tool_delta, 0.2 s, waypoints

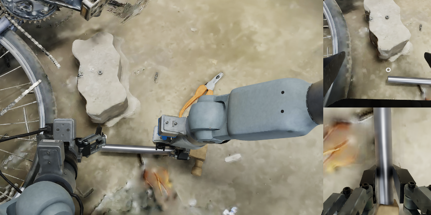R 25 1159 294, -26 97 1, 6 0 100, 22. L -193 958 308, 1 67 74, 100 0 -1, 101. Camera 1188, 0 94 34, 100 0 0

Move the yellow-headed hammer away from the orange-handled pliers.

R499498507500499499478 L500500500500500500499
